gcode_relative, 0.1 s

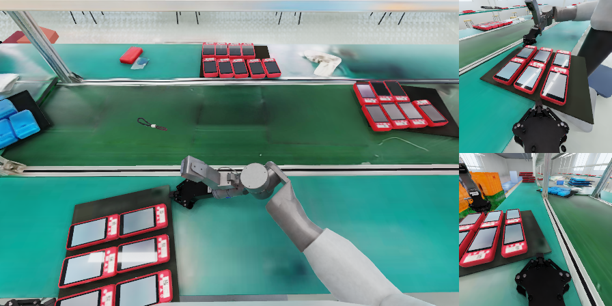R 324 183 10, 1 92 -40, 100 -2 -1, 0. L 74 405 10, 54 -70 -47, -80 -60 -1, 0. Camera 103 21 560, 56 -1 -83, -1 -100 1

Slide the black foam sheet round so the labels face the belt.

T1 G91 G1 X2.5 Y5.2 Z0.1 A-0.1 B-0.1 C0.7 S0.0
T2 G91 G1 X-3.8 Y-2.9 Z0.0 A0.2 B0.2 C-0.3 S0.0
